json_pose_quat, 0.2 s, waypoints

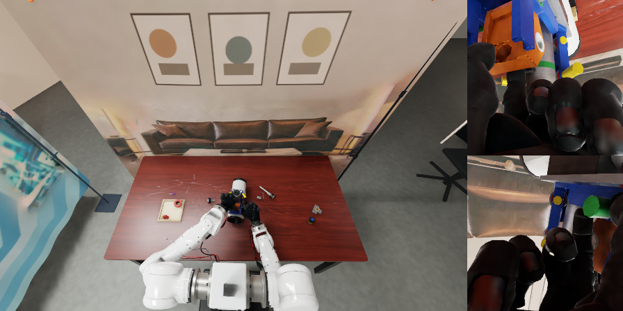R 437 -44 142, 45 61 -66, -85 7 -52, 16, tips -48 -141 167, -22 -162 157, -30 -151 102, -14 -149 95, -2 -130 70. L 437 -9 194, 11 -55 -83, 99 -2 14, 20, tips -22 140 199, -8 159 187, -1 133 118, 2 131 100, 14 126 83. Camera -71 -30 1282, 63 4 -77, 4 -100 -2
{"right": {"position": [0.437, -0.044, 0.142], "rotation": [0.413, -0.681, 0.603, 0.037], "gripper": 0.016, "thumb": [-0.048, -0.141, 0.167], "index": [-0.022, -0.162, 0.157], "middle": [-0.030, -0.151, 0.102], "ring": [-0.014, -0.149, 0.095], "little": [-0.002, -0.130, 0.070]}, "left": {"position": [0.437, -0.009, 0.194], "rotation": [0.249, 0.698, 0.652, -0.157], "gripper": 0.020, "thumb": [-0.022, 0.140, 0.199], "index": [-0.008, 0.159, 0.187], "middle": [-0.001, 0.133, 0.118], "ring": [0.002, 0.131, 0.100], "little": [0.014, 0.126, 0.083]}}

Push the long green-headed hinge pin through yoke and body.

{"right": {"gripper": 0.018, "little": [-0.003, -0.130, 0.070]}, "left": {"position": [0.438, -0.004, 0.194], "rotation": [0.253, 0.709, 0.643, -0.141], "gripper": 0.023, "thumb": [-0.021, 0.140, 0.199], "index": [-0.007, 0.159, 0.187]}}
